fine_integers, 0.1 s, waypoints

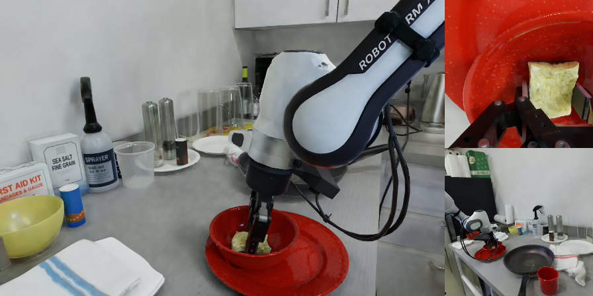R 609 165 32, 19 8 -98, -40 92 0, 45. Camera 425 593 367, 46 -83 -31, -88 -48 -2
60886,16486,3215,-5971,28764,595,4532

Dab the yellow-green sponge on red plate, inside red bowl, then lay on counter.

59693,15864,11121,-5898,28913,590,576
